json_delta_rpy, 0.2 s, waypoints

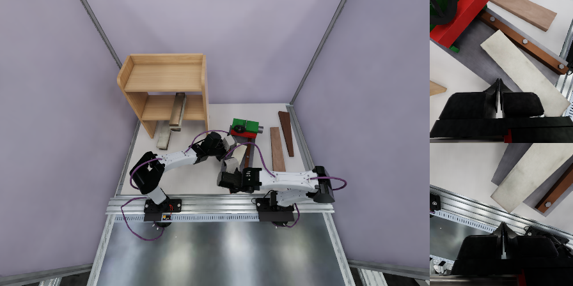R 70 -69 134, 43 19 -88, 33 -94 -5, 0. L 261 -56 115, 32 -75 -57, -92 -40 1, 0. Camera -180 11 964, 52 1 -85, -1 -100 -1

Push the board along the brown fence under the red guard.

{"right": {"position": {"x": 1.1, "y": -5.8, "z": -6.8}, "rotation": {"roll": -0.4, "pitch": -0.3, "yaw": -0.9}}, "left": {"position": {"x": 2.3, "y": -3.7, "z": 5.7}, "rotation": {"roll": -1.4, "pitch": -0.9, "yaw": -1.5}}}
